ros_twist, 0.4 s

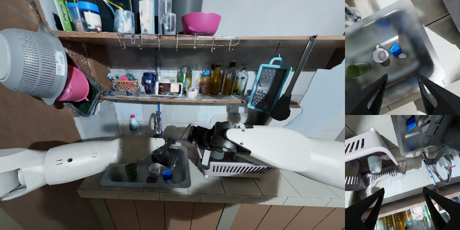R 567 -66 418, 76 6 -64, 14 95 26, 89. L 612 87 224, 36 -17 -92, -45 -89 -2, 69. Base. Camera 145 59 742, 90 0 -44, 1 -100 1

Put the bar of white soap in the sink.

right_twist: {linear: {x: 0.000, y: 0.000, z: 0.000}, angular: {x: 0.00, y: 0.00, z: 0.00}}
right_gripper: {position: 0.090}
left_twist: {linear: {x: 0.018, y: -0.004, z: 0.041}, angular: {x: -0.02, y: -0.06, z: 0.01}}
left_gripper: {position: 0.070}
cmd_vel: {linear: {x: 0.000, y: 0.000}, angular: {z: 0.000}}
